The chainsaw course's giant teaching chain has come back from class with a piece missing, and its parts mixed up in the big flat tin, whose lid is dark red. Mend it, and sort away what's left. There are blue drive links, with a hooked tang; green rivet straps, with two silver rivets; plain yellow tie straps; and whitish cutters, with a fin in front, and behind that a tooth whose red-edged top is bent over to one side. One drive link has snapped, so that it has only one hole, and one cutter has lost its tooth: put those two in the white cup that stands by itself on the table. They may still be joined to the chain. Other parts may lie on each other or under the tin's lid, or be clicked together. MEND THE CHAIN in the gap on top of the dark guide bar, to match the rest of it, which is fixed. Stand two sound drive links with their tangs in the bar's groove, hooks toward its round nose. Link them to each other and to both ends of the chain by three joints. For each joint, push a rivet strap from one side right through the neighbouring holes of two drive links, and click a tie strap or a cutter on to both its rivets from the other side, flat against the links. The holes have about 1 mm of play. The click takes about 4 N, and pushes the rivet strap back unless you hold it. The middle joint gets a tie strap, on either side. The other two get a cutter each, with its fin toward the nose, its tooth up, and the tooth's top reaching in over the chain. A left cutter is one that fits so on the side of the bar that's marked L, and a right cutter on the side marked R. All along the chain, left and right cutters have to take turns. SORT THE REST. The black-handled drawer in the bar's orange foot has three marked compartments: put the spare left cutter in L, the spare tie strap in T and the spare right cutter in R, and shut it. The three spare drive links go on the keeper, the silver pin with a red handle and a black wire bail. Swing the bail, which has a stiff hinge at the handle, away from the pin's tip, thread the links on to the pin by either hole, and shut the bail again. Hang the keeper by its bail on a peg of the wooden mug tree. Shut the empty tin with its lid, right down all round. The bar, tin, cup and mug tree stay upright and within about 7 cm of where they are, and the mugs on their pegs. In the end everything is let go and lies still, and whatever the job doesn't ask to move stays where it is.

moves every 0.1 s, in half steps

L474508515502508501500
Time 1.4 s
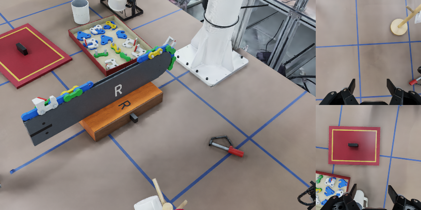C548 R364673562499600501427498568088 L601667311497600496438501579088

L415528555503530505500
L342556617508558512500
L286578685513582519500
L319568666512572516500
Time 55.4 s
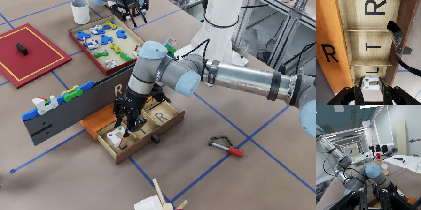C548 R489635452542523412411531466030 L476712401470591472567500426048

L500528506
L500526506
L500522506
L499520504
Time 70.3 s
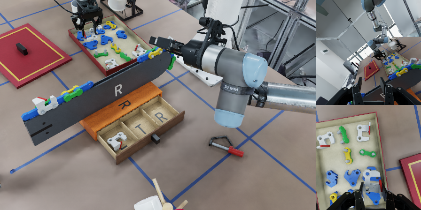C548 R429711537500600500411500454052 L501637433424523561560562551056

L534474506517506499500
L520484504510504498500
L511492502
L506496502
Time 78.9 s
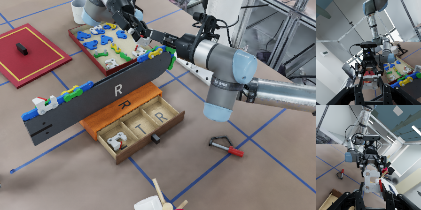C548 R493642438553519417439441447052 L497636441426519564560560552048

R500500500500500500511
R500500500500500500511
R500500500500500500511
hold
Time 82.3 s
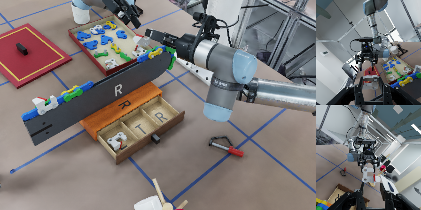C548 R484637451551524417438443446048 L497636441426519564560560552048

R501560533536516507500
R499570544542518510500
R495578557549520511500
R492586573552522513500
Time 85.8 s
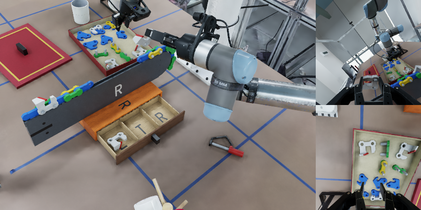C548 R465704544475595520428496430048 L497636441426519564560560552048

R450542666560490547500
R458524636551490539500
R469512600538490530500
R479506564524494518500
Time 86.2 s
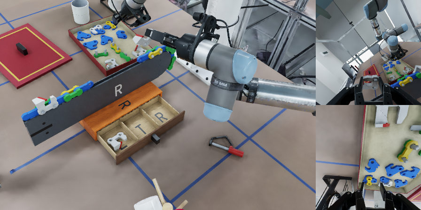C548 R460708561458582538432499427048 L497636441426519564560560552048

R488502535514496512500
R493502518506498505500
R496502507
hold
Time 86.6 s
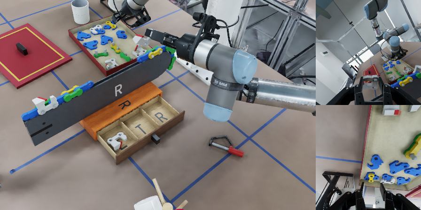C548 R459708564455579541433500426048 L497636441426519564560560552048

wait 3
L498502499
L496510502492500501490
L490524502480498499490
L487542502466496497490
L488558505453498496490
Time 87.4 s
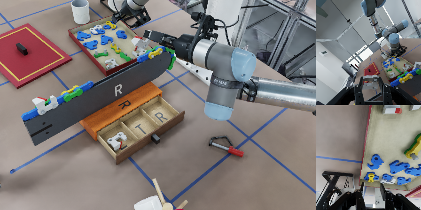C548 R459709565455579541433500426048 L496639441425524562560564548048

L490574505441498491490
L499588502431502491490
L507596498424506487490
L519602493421512484490
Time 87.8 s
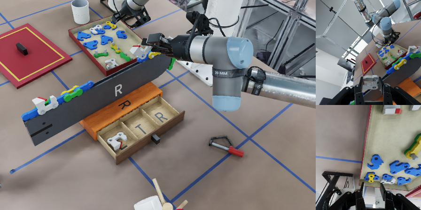C548 R459709565455579541433500426048 L495649441426542553563572530048

L532604491421516481490
L542600486422520480490
L550592482429522478490
L553580482438524480490
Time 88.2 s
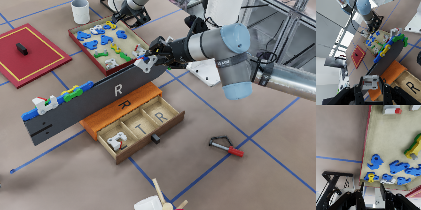C548 R459709565455579541433500426048 L499661439434563540570572501048

L551566484449522482490
L540548487462518486490
L528532492477512490490
L518518497487506494490
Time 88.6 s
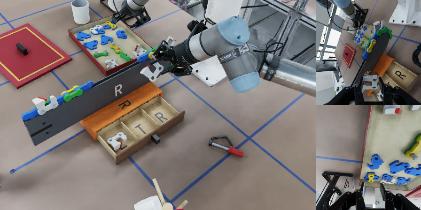C548 R459709565455579541433500426048 L504667437441574533573566484048

L510510501494504498490
L506504502
L504502501
hold
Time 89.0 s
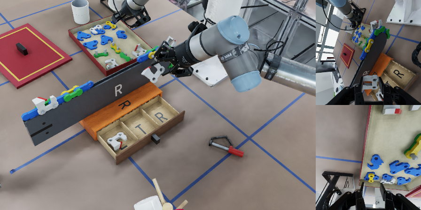C548 R459708565455579541433500426048 L504668437442575532574565482048

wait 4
L499504502497500497490
L494520500488502495490
L491544498477506490490
L490570496463512484490
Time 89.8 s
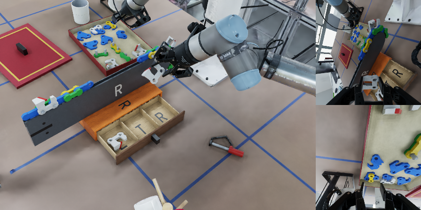C548 R459708565455579541433500426048 L505669437443576531574564479048

L494594492450518478490
L501612490440526469490
L512620486432534462490
L524618484429540457490
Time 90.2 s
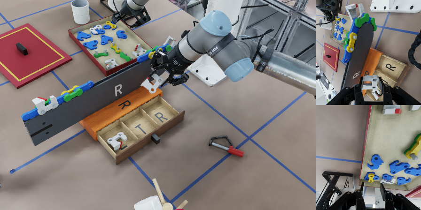C548 R459708565455579541433500426048 L504681437453587518577550461048

L536610483429544454490
L545596481434546453490
L550578482442544454490
L547558485450540459490
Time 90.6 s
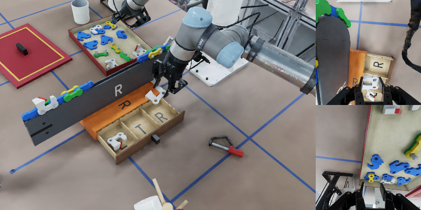C548 R459708565455579541433500426048 L509695435474597496574517434048

L539540489464530468490
L526524491476520479490
L515514495486512488490
L507508495492506493490
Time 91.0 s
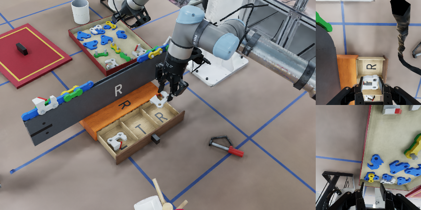C548 R459708565455579541433500426048 L513698434483598487567502426048

L503504497
hold
hold
hold
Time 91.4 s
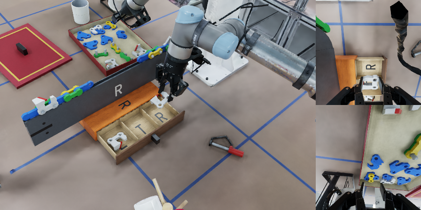C548 R459708565455579541433500426048 L513698434484598486567500425048

hold
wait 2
L500512500
L500524500
L500528500
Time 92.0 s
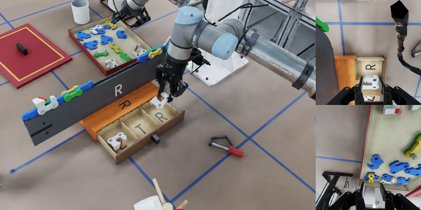C548 R459708565455579541433500426048 L513700433485598486567500425048

L500536500
L500542500
L500538500
L502542501
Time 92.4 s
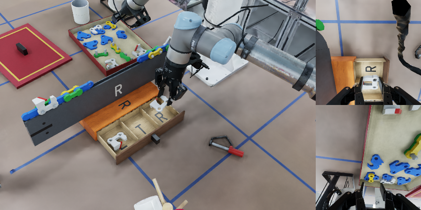C548 R459708565455579541433500426048 L513704433485598486567500425048

L503542500
L503538500
L501536498
L500534500
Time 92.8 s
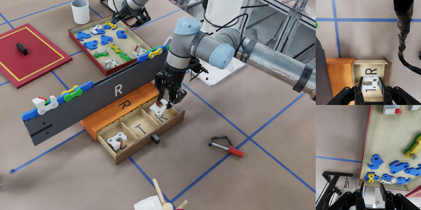C548 R459708565455579541433500426048 L513709433485598486567500425048

L500530500
L500528500
L500524500
L503522500
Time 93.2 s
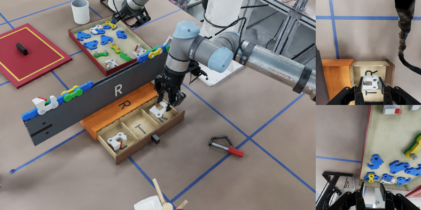C548 R459708565455579541433500426048 L513712433485598486567500425048

L503518500
L503516500
L500512500
L500512500
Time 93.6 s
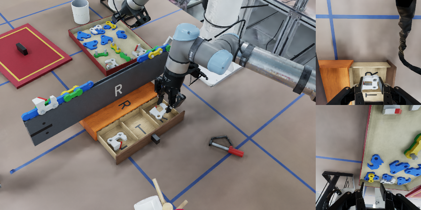C548 R459708565455579541433500426048 L513714433485598486567500425048

L500508500
L500506500
L500504500
hold
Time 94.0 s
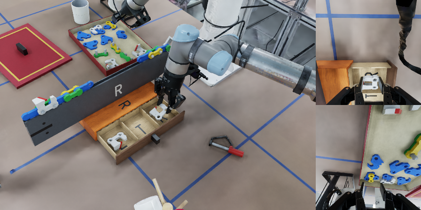C548 R459708565455579541433500426048 L513715433485598486567500425048

L500502500500500500514
L502502501500500500508
L502500501500500500508
L500500500500500500508
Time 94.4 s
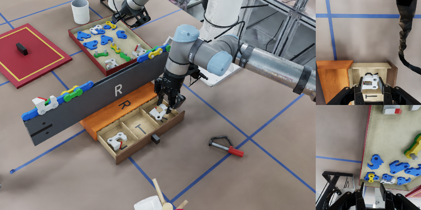C548 R459708565455579541433500426048 L513715433484598486567500425053

L500500500500500500507
hold
hold
hold
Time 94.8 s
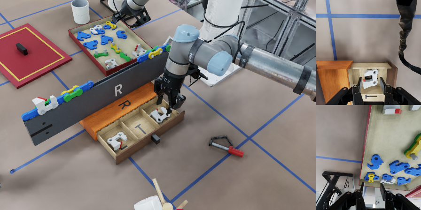C548 R459708565455579541433500426048 L513715433484598486567500425055

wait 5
L500474500
L500450500
L500424500
L498408499
L498400499
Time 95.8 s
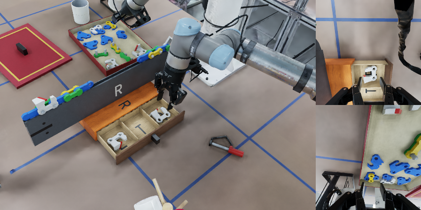C548 R459708565455579541433500426048 L513708434485598486567500425055

L498396499
L500420497
L500444497
L501468498
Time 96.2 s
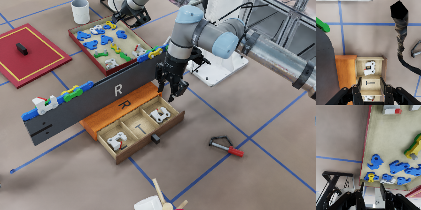C548 R459708565455579541433500426048 L513698433485598486567500425055

L500484500
L500492500
L498496499
hold
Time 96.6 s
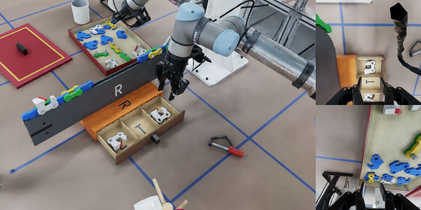C548 R459708565455579541433500426048 L513696433485598486567500425055

hold
hold
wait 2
R495508506500500500486
R491518511500500500486
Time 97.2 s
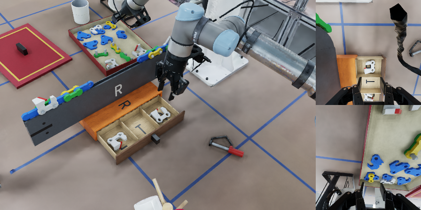C548 R459708565455579541433500426048 L513696433484598486567500425055

R489520512500500500486
R485526514
R483530517502500501494
R480532517
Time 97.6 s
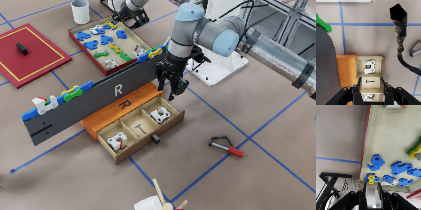C548 R457711566455579541433500426034 L513696433484598486567500425055

R479534518
R480532517
R481528515
R483524514
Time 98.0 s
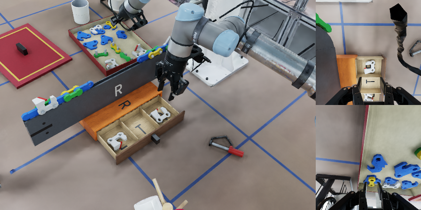C548 R455715568455579542433500426034 L513696433484598486567500425055

R484522512
R485518511
R486516509
R489514509
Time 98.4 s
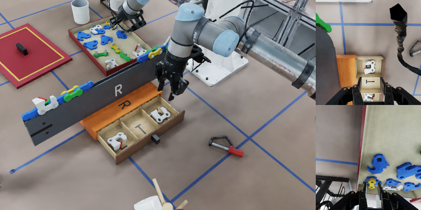C548 R454718569455579542433500426034 L513696433484598486567500425055

R491512508
R492510506
R493508505
R493506505
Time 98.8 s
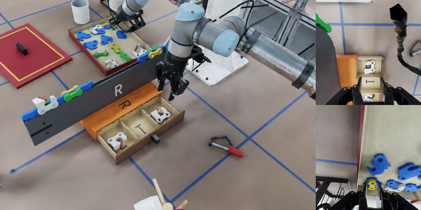C548 R453719570455579542433500426034 L513696433484598486567500425055

R495506503
R495504503
R496502502
R496502502500500500466
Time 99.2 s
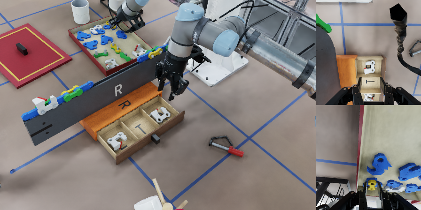C548 R453720570455579542433500426034 L513696433484598486567500425055

R496500502500500500466
R497500500500500500466
hold
R497500500500500500476
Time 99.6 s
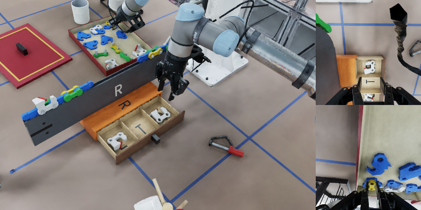C548 R452720570455579542433500426023 L513696433484598486567500425055

R499500502500500500477
R500500500500500500477
R500500500500500500477
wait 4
R508488494
R513478488
R520466483
R525458477
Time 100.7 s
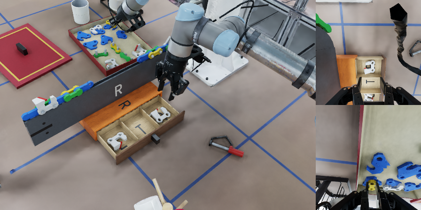C548 R453718569454579542433500426023 L513696433484598486567500425055

R527456475
R529454475
R529454475
R529452475
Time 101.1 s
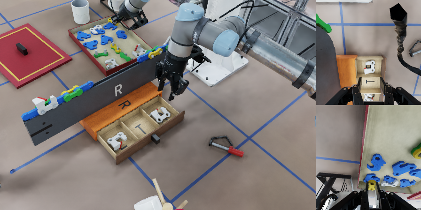C548 R456712567454579542433500426023 L513696433484598486567500425055

R523464480
R516474488
R509484492
R507492495
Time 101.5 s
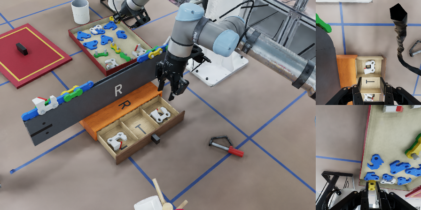C548 R458709565455579542433500426023 L513696433484598486567500425055

R504496498
R504498498
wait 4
L499498502502502501500
L492496503502508504500
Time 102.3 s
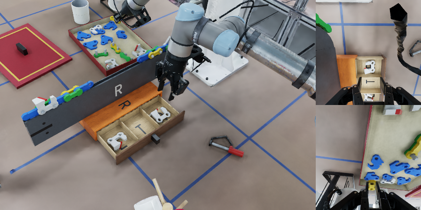C548 R459708564455579542433500426023 L513696433484598486566500425055

L482490503504518511500
L471484506504528517500
L458474506505540525500
L449462506505552534500
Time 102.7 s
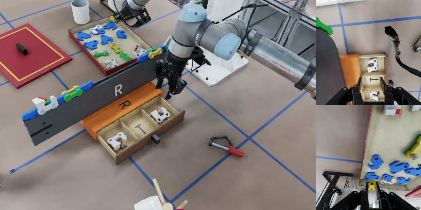C548 R459708564455579542433500426023 L510695434477597490558505419055

L442448508504562541500
L441434510502570547500
L441418510498576554500
L447402509494578561500
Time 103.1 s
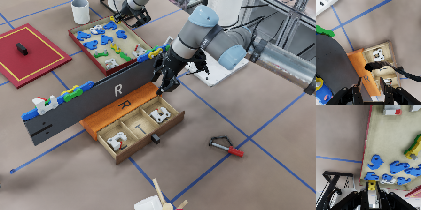C548 R459708564455579541433500426023 L503688436458591501531515406055

L454388507489580567500
L465374504485580572500
L477362502480578575500
L490354499476576577500
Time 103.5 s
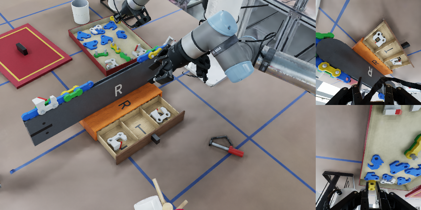C548 R459708564455579542433500426023 L498674437436575515493514401055

L504348495471570579500
L517348493471564579500
L526352491470556577500
L533360489471548573500
